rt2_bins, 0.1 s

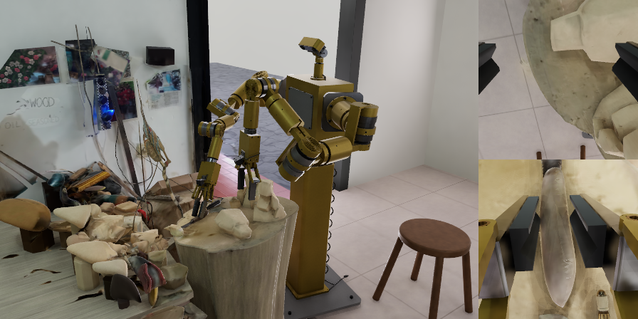R 560 134 21, 40 42 -81, 53 -83 -17, 23. L 455 417 217, 6 1 -100, 5 -100 0, 81. Camera 939 1677 841, -32 -88 -34, -94 34 0

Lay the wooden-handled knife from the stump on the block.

0 128 128 127 128 128 128 255 128 128 128 128 128 128 24
